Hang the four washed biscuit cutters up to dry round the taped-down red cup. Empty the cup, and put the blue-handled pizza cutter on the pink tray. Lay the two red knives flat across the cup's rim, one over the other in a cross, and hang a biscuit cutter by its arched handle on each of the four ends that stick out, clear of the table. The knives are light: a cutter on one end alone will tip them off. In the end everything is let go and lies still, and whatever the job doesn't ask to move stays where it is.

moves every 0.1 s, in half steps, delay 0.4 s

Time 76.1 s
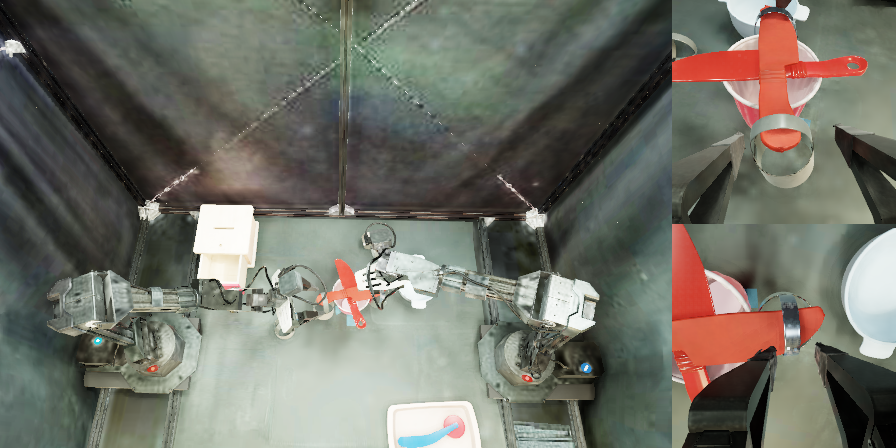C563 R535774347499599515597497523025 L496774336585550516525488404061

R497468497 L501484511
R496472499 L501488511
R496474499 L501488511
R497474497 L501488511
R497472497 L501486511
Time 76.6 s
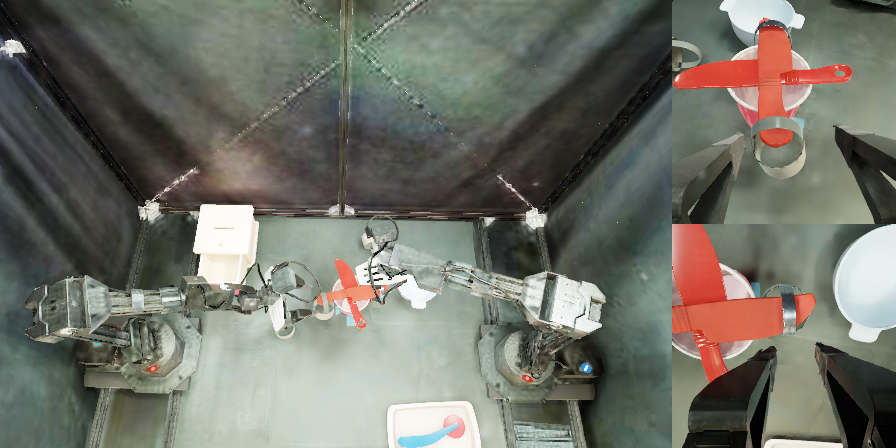C563 R535764346499599515597498523025 L493767335584551516525488404061

R496478499 L503488511
R496484499 L501492511
R496490499 L502494513
R496490499 L502494513
R496490499 L502494513
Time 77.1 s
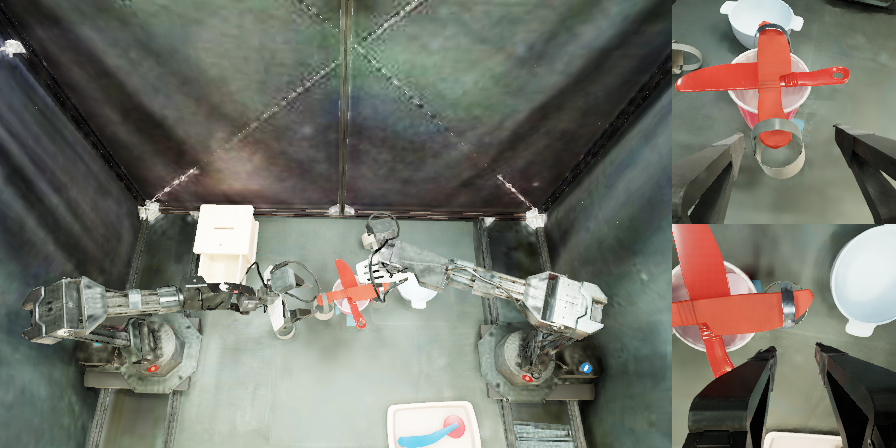C563 R535761346499599515597498523025 L493766335584551515524489404061

R496490499 L501496509
R498494499 L501498504
R498496499
hold
hold
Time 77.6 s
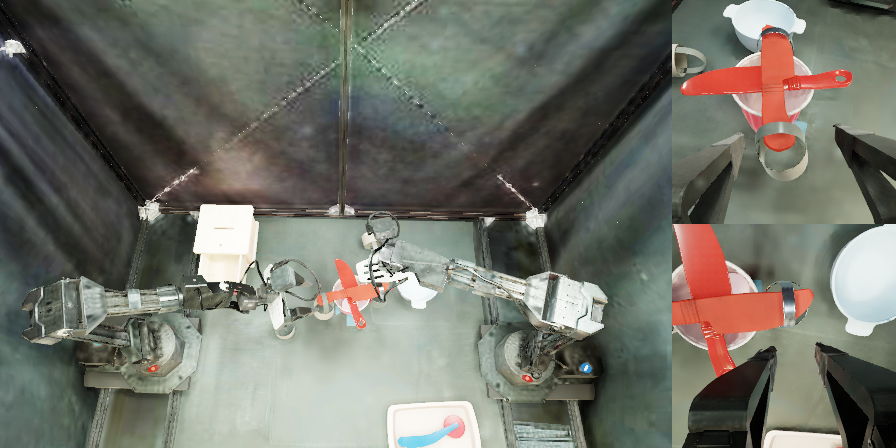C563 R535760346498599515597498523025 L493765336584551516525490404061

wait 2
L479512487493488508493
L458522474489476515493
L444530457489472522487
L436536449486472525490
R502522521510500503508 L438536456487474527489
R503544543517500505508 L443536461490478526493
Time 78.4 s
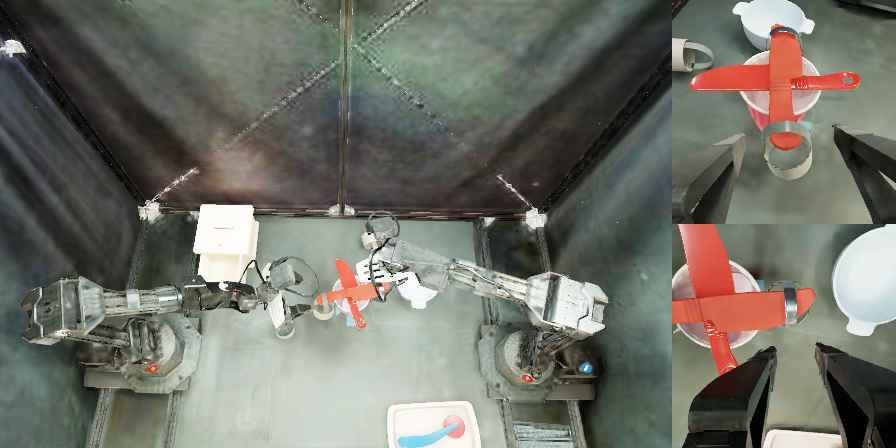C563 R535759346498599515597499523025 L491765337582553521531488406057

R506550548518500503505 L453530469492482520500
R510556554518502502508 L456528472492482520500
R512562560520504502507 L455530471492482525500
R512558554518504502500 L460526473493486523500
R514564557519504500500 L465520472493486521500
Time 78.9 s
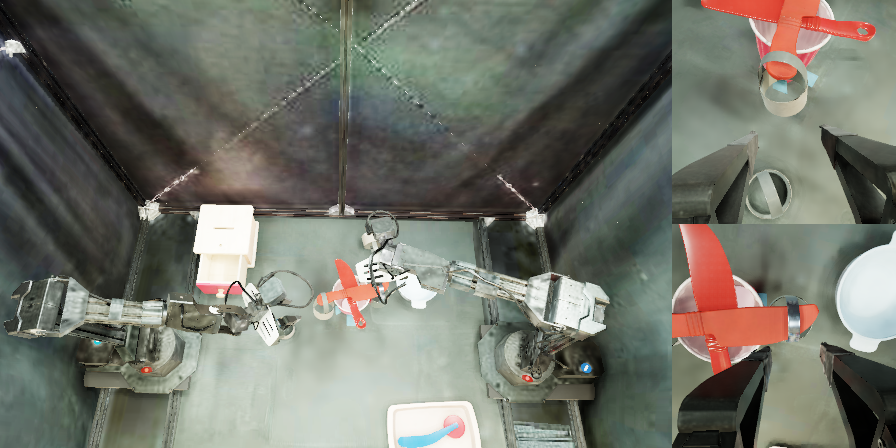C563 R534762349494598521597500525032 L480770329568567531552487415042

R514568557519502500500 L466518475493486521500
R515568553517502499500 L467518477495486522500
R514552536509502497500 L481512481498492514500
R514546529508502496500 L485510487498494512500
R514544529508502496500 L487510488498496512500
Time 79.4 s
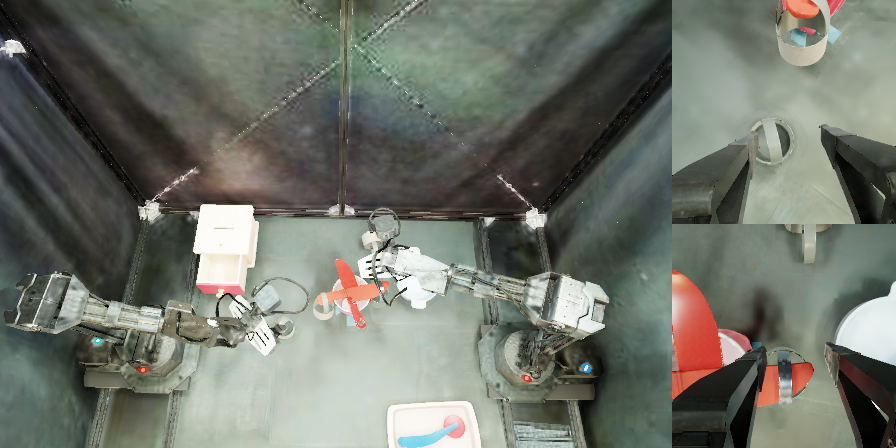C563 R534771360490593536597501525039 L471774324552578535565491424041

R514546529508502496500 L487510488498494512500
R515542526506502495500 L489510488501496511500
R516538522506502495500 L488510490501498509500
R515534519504504495500 L492508491500500506500
R514534517504502495500 L492506491500498506500
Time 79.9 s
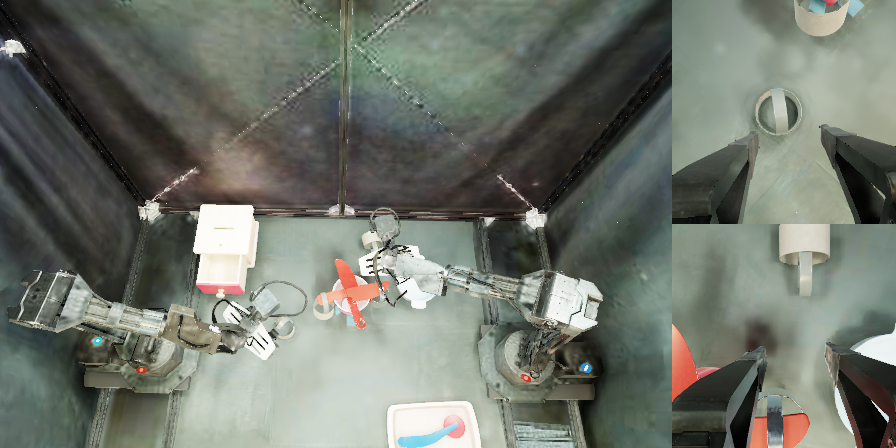C563 R534778367487589544597501525039 L467776321541584536571495430041

R515534517504502495500 L492508491500498508500
R515534517504504495500 L492508491500498508500
R517530514 L496506492
R516526509499502496500 L497504497
R515522507 L499504497
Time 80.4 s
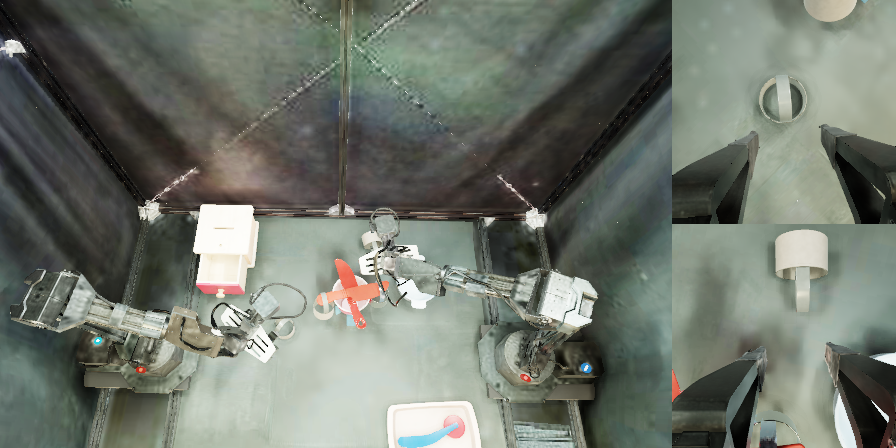C563 R534782370486587548597501526039 L465777320536586537574498433041

R515520507497502495500 L499502496
R515520505498502493500
R515522505498504493500
R511516504
R508510500
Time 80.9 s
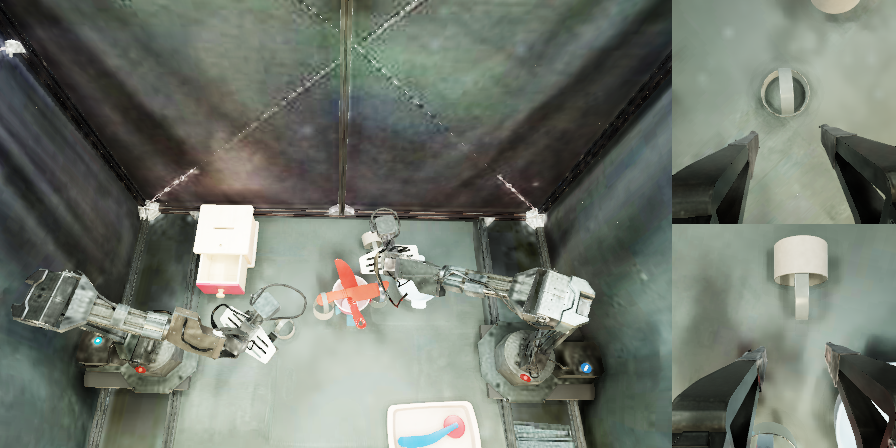C563 R534783371486586550597501525039 L464778319533587536575499434041

R506504502
R504502501
hold
hold
hold
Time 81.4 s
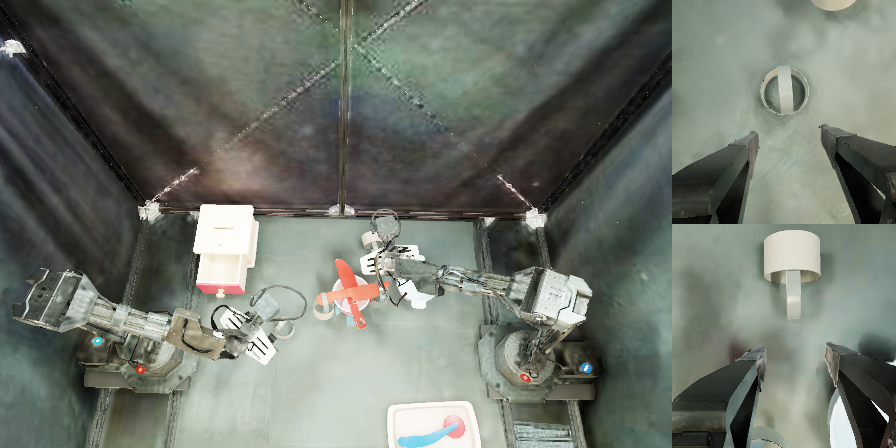C563 R536786372489586549597499525039 L464778319533587537575500433041

hold
R495520509 L509520511500498500500
R492540518502502501500 L517540520
R492550527 L521552527500496500500
R491550529 L515556532499494502500
R492548527500502500500 L512556529499494502500
R492544527 L511554526
R489528522 L504542520
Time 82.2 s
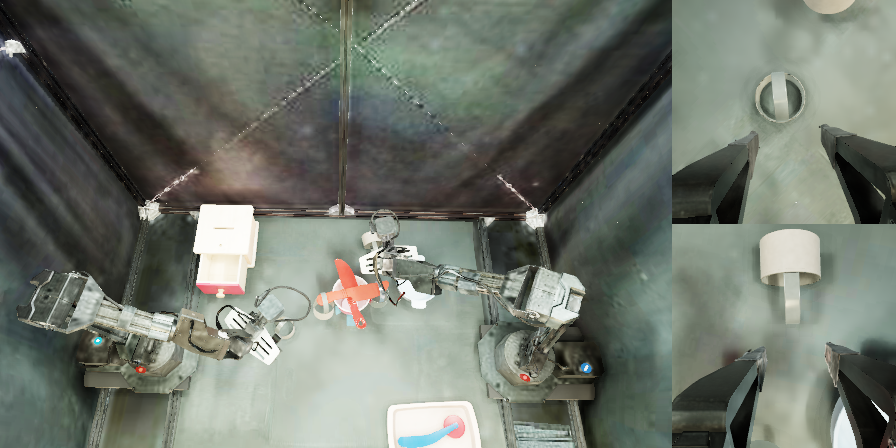C563 R535791374490586550597498523039 L467782321533587537574500433041

R488512517 L500528515
R488500511 L495516509
R489496507 L490510505
R490492505503500505492 L490506505499496502492
R492492504503500505492 L490506505499496502492
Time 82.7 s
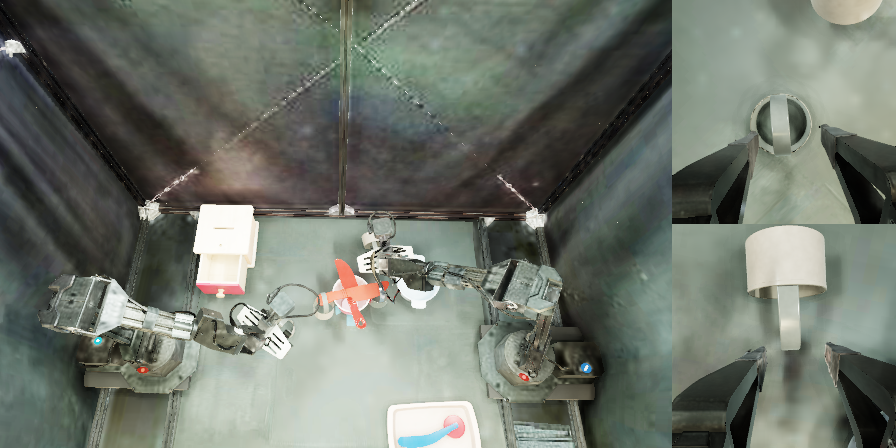C563 R535801378491587549598497522039 L471791325533587537575500434041

R494494505501498503484 L490506505500496500484
R495494503501498503484 L490504505498498499484
R496494501499500502484 L492504504499498502484
R497494501499500502487 L497500503500498500486
R497494501500500500490 L497498501500500500488
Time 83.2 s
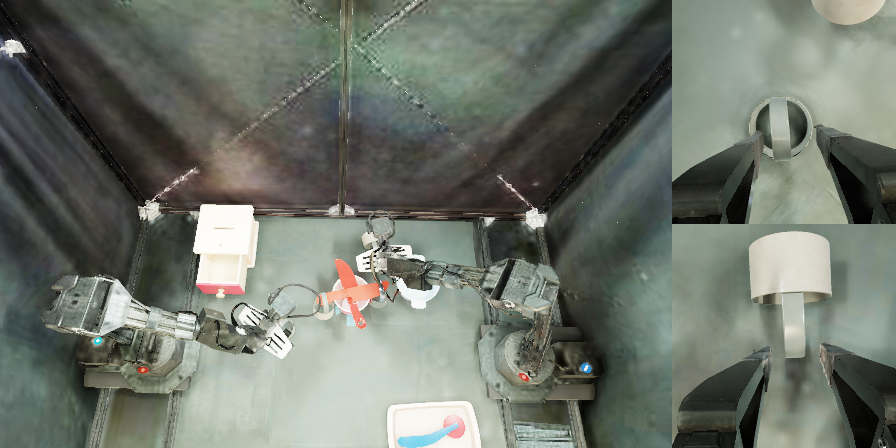C563 R534801379490586550598498522027 L471792325532587538575500434030

R497494503502500501491 L500498500500500500491
R497494501502500501495 L500498500500500500492
R497496501501500503495 L500500500500500500495
R496496499499500502495 L500500500500500500495
R500472506 L495476496
